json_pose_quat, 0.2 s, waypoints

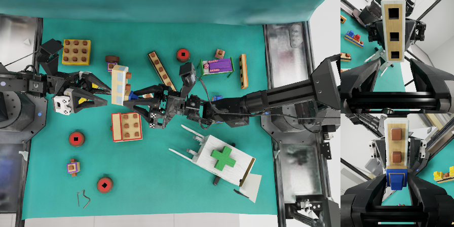R -2 61 240, 17 99 0, 69 -12 -71, 30. L 7 129 238, -17 -99 0, -70 12 70, 47. Camera -145 -12 826, 18 -5 -98, 0 -100 5
{"right": {"position": [-0.002, 0.061, 0.240], "rotation": [0.629, -0.674, -0.212, -0.324], "gripper": 0.030}, "left": {"position": [0.007, 0.129, 0.238], "rotation": [0.673, 0.628, -0.326, 0.215], "gripper": 0.047}}

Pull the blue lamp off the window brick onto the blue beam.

{"right": {"rotation": [0.629, -0.674, -0.213, -0.323], "gripper": 0.000}, "left": {"position": [0.010, 0.124, 0.240], "rotation": [0.673, 0.633, -0.321, 0.208], "gripper": 0.048}}
